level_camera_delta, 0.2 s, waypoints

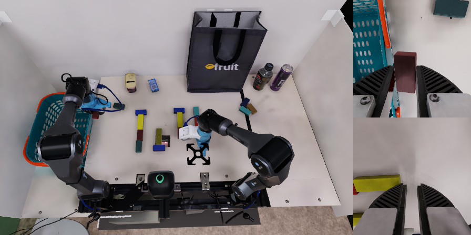R 124 893 364, 1 100 1, -5 1 -100, 16. L -354 827 495, -9 98 16, 99 10 -6, 27. Camera 931, 1 87 49, 100 -2 0

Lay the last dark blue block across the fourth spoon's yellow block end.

R550475549511550495527 L588506502499496492473
